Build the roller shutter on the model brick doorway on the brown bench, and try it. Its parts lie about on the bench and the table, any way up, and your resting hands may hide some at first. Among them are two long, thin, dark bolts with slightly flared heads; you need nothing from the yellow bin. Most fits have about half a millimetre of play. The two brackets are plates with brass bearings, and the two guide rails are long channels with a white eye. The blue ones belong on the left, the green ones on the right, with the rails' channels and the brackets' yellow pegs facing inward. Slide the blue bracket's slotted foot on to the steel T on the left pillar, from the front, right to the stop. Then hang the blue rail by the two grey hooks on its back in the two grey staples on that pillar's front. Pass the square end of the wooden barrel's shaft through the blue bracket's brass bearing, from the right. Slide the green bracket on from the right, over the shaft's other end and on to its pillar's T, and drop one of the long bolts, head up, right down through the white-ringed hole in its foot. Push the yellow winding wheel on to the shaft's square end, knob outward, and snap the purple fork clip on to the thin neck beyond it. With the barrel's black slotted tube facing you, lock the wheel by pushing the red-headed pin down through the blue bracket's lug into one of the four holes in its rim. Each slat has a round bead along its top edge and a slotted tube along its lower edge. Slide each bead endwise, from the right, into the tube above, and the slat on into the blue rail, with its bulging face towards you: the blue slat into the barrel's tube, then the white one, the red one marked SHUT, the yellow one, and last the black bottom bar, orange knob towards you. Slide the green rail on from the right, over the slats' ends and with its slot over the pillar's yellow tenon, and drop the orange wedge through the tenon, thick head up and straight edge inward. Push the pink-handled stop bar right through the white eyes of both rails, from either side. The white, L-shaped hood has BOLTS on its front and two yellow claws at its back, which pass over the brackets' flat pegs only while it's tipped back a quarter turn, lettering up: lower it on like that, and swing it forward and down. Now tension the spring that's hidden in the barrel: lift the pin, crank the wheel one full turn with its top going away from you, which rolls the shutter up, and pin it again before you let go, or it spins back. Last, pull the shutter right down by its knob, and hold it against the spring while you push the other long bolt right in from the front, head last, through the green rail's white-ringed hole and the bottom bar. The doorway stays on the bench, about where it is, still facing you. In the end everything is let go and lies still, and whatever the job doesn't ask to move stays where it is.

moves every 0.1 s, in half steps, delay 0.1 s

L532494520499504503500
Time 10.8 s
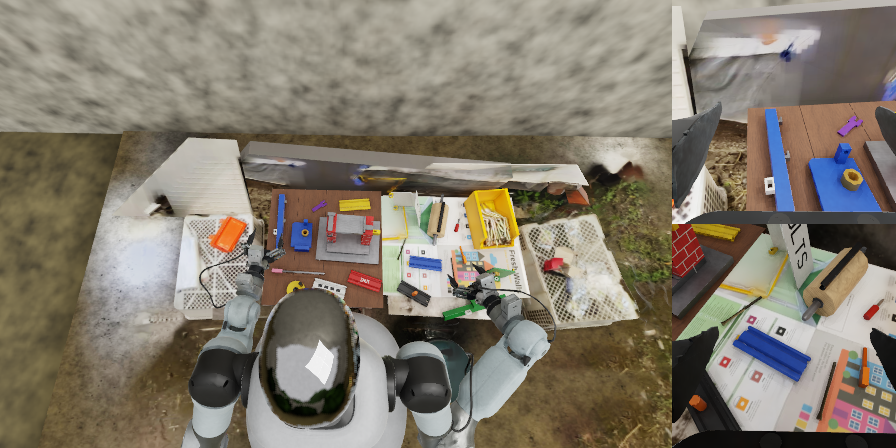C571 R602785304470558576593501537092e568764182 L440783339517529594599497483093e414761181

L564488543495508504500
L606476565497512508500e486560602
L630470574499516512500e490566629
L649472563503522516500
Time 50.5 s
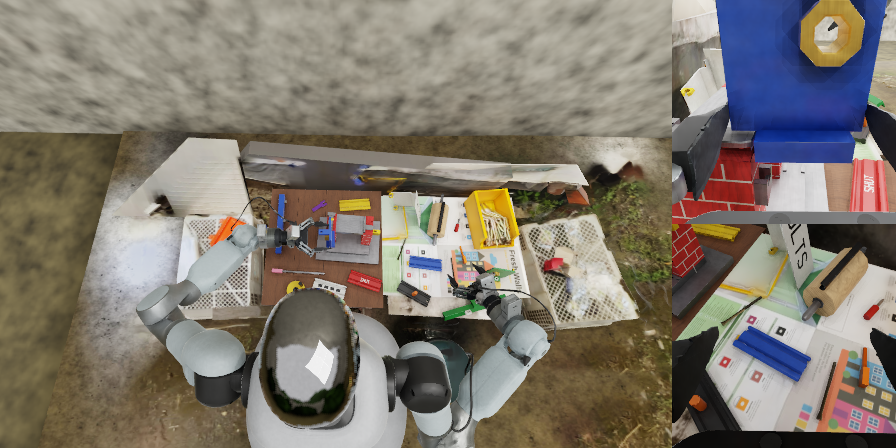C571 R602785304470558576593501537092e568764182 L496786335600503503503501400082e377748264

L503494492
L502496499
hold
hold
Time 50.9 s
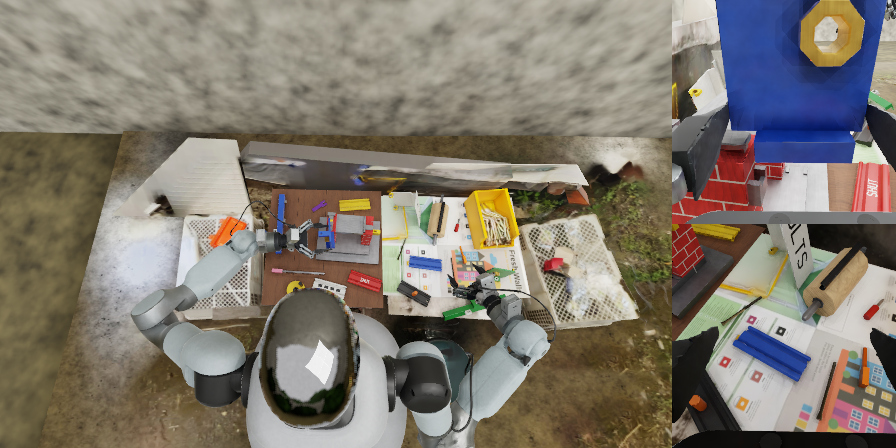C571 R602785304470558576593501537092e568764182 L496785334600502506506502400082e375747261

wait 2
L501498502
hold
L500498509
L501500517
L501502515
L500502509
L500504504
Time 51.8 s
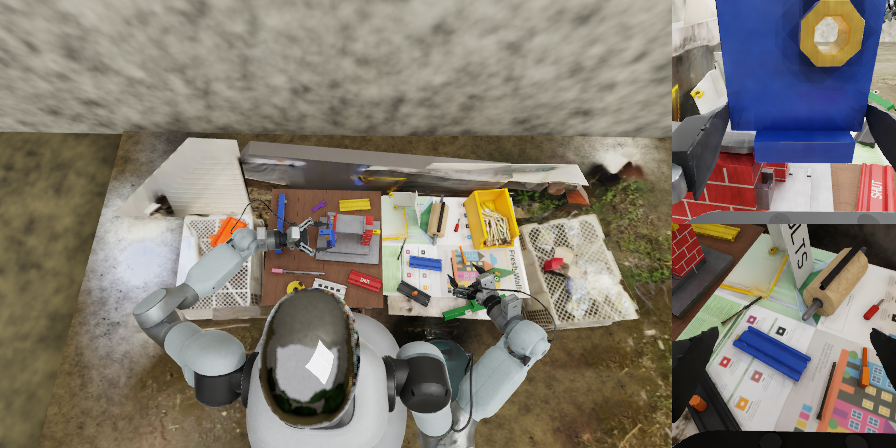C571 R602785304470558576593501537092e568764182 L496785335600502506506502400082e376748262

L500506504
L496504506498512501490
L494500507498526501490
L493498523500518500490
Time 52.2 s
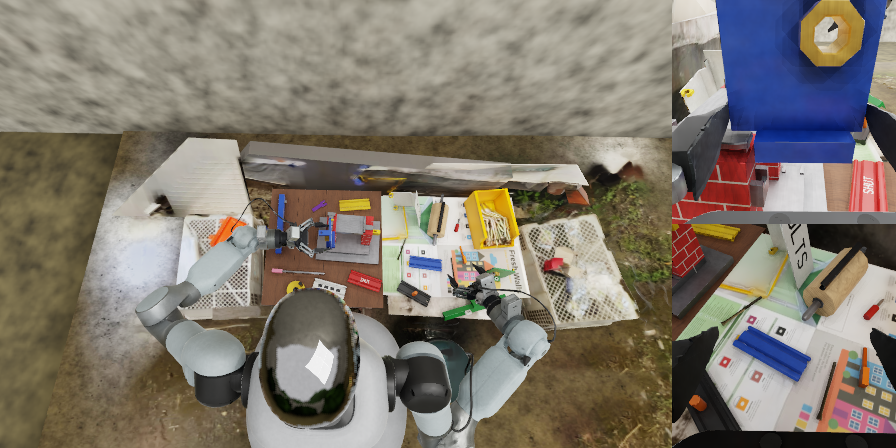C571 R602785304470558576593501537092e568764182 L496786334600502501501501400082e377748263

L495502527500506500490e524510524
L496504524500500500490
L498498523
L499496521
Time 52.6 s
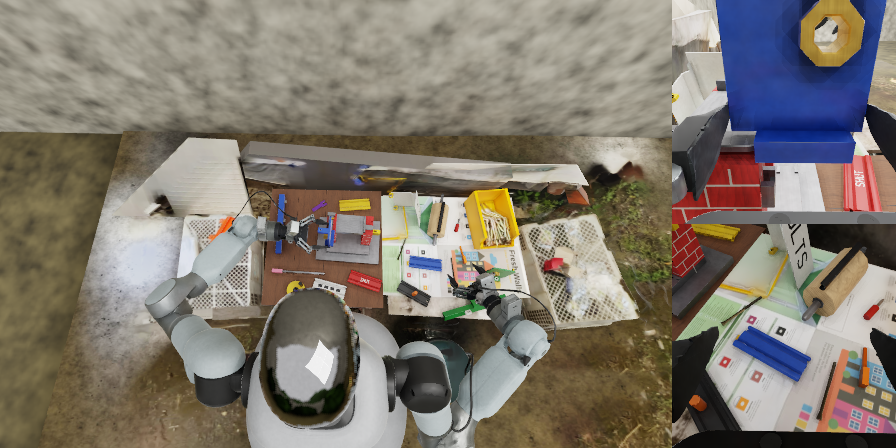C571 R602785304470558576593501537092e568764182 L496786336600502490490501400082e382750269

L499496521
L499498521
L499496521
L499496521
L499498521
L499498521
L499496521
L499496521
L499496521
L499496521
L499498521
L501496511500488500490
L501494502500480500490
L501494493500478500490
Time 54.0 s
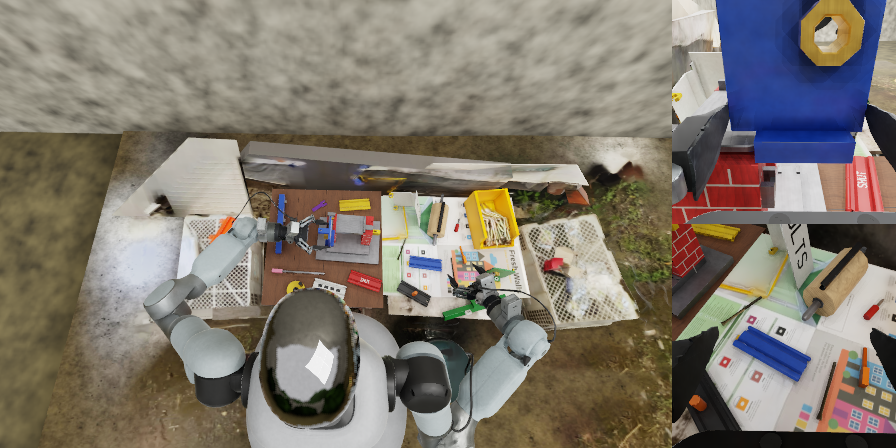C571 R602785304470558576593501537092e568764182 L496786336600502492492501400082e381750268

L501494484500480500490
L505494482500490500490
L503494488
L502496499
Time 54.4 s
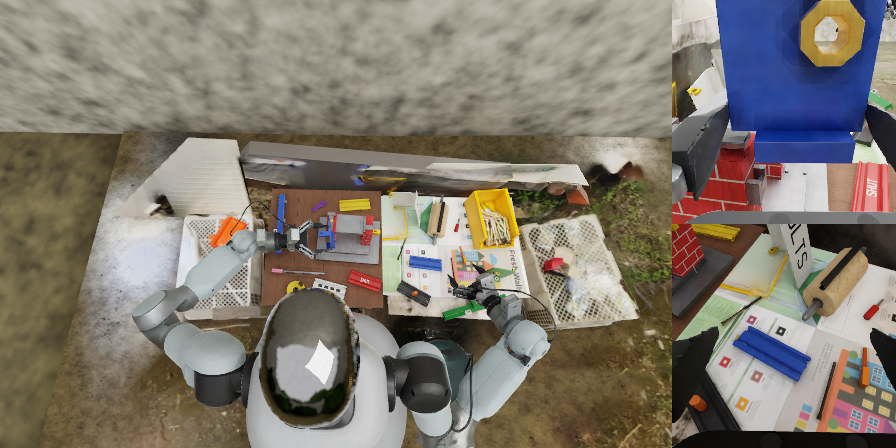C571 R602785304470558576593501537092e568764182 L496785334600502506506501400082e375748260

hold
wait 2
L501498502
hold
L502498510
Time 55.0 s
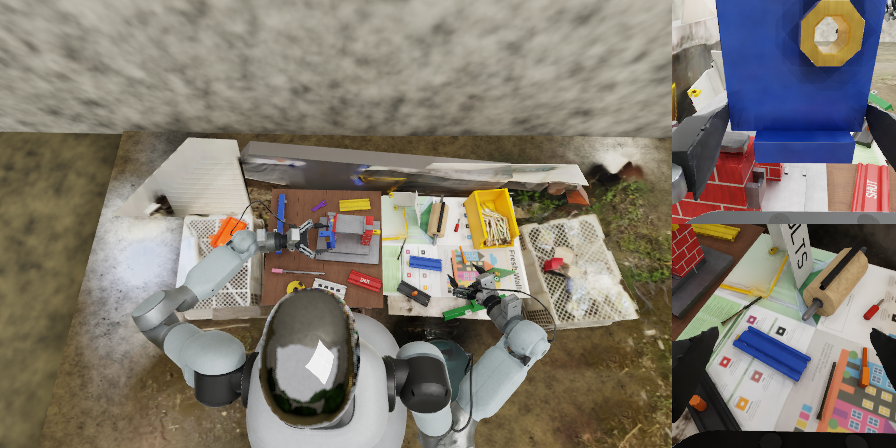C571 R602785304470558576593501537092e568764182 L496785334600502506506501400082e375748260

L501498517
L501500515
L499502507
L499504503
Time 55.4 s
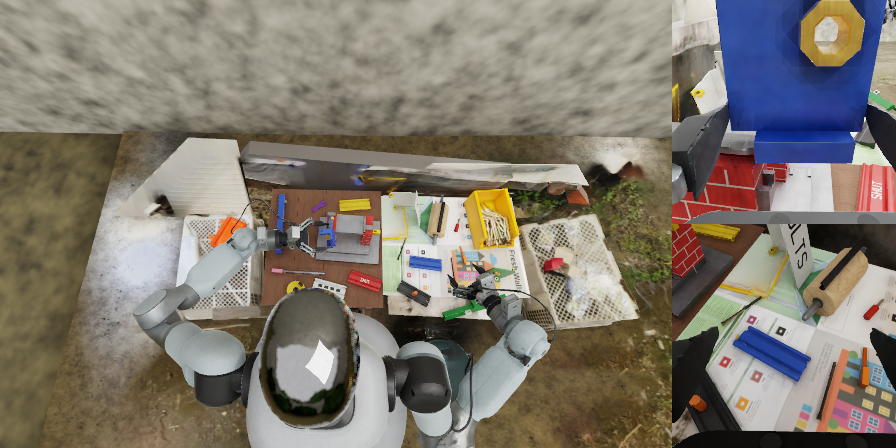C571 R602785304470558576593501537092e568764182 L497785336600502506506501400082e376748261

L499504503
L498502505499514498490
L494500507499526498490
L495500522500518500490
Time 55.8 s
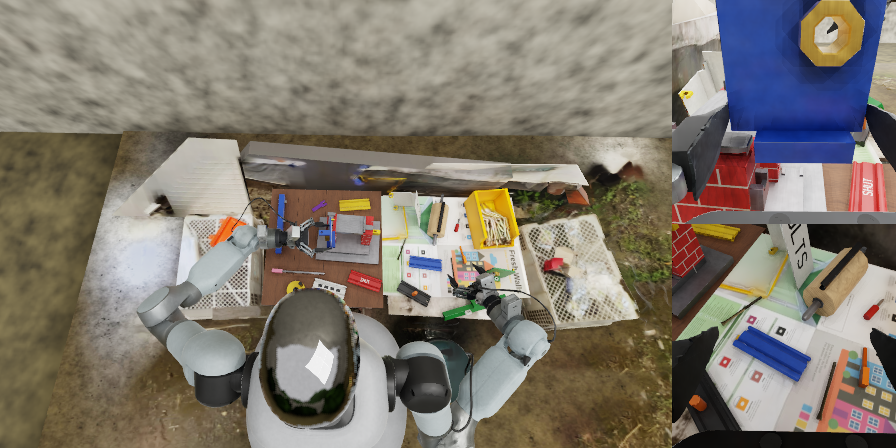C571 R602785304470558576593501537092e568764182 L497785334600502501501501400082e377749263

L494504525501506502490
L495502527500500500490
L494498525
L494496525
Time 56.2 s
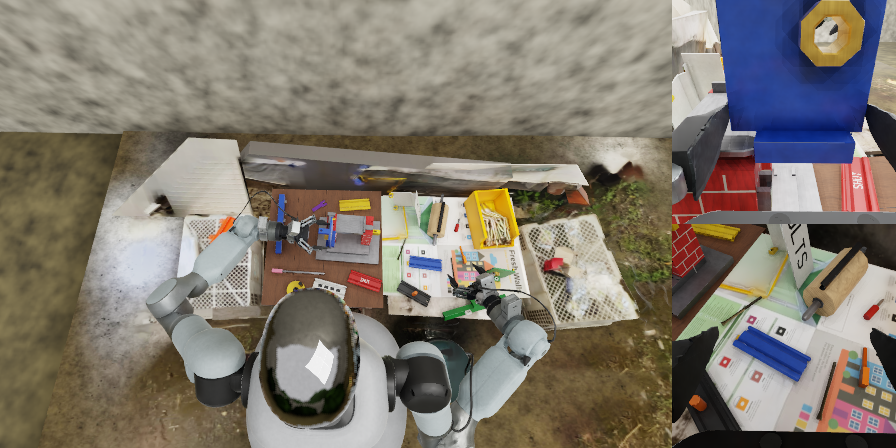C571 R602785304470558576593501537092e568764182 L497786335599501489489501401082e382750269

L494496525
L494496525
L494496525
L494496525
L494494525
L494494525
L494496525
L494496525
L494494525
L494494525
L494496525
L496494515500486500490
L496494506500478500490
L496494497500476500490
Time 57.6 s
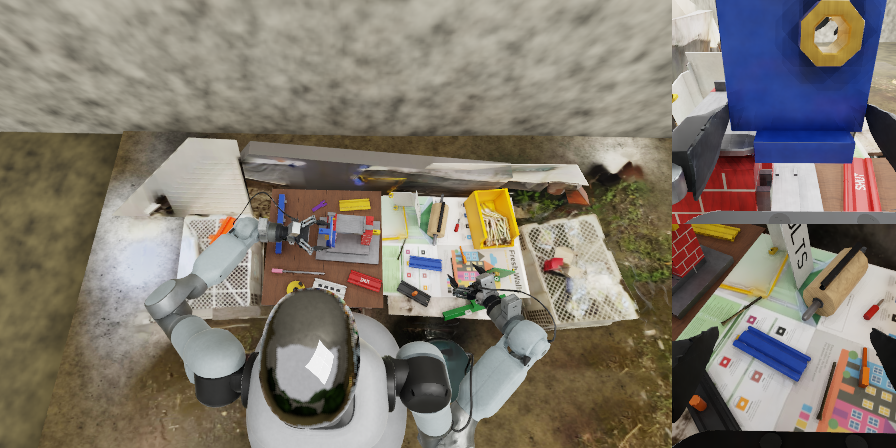C571 R602785304470558576593501537092e568764182 L497786335600501491491501400082e381750268

L496494486500480500490
L500494482502490499490
L503494488
L502494499
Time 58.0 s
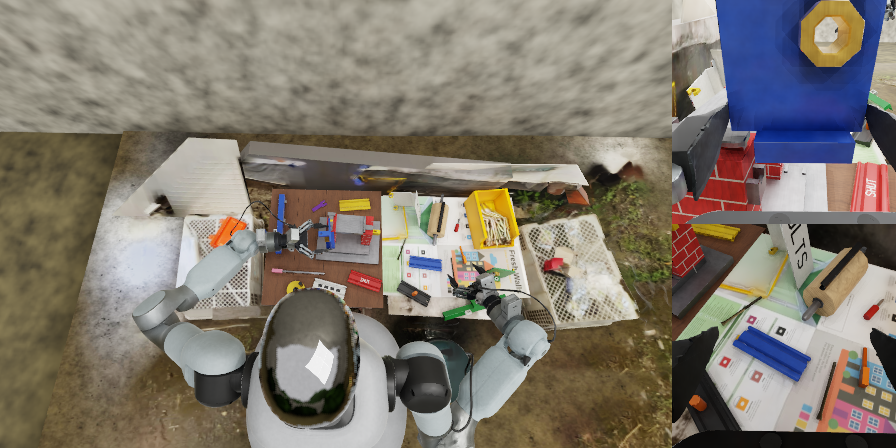C571 R602785304470558576593501537092e568764182 L496785334600502506506501400082e375748260

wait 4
L498500501
L499502503
L500502509
L501502515
L500500513
